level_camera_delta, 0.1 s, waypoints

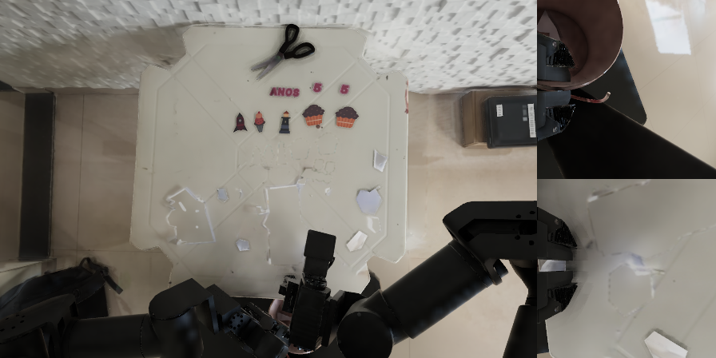R 27 881 -163, -1 100 1, 98 1 -22, 12. L -17 931 -312, 47 72 -51, -56 -20 -80, 10. Camera 895, -5 100 7, 100 5 0

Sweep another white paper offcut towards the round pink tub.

R500500498500499500499 L500500500500498500490
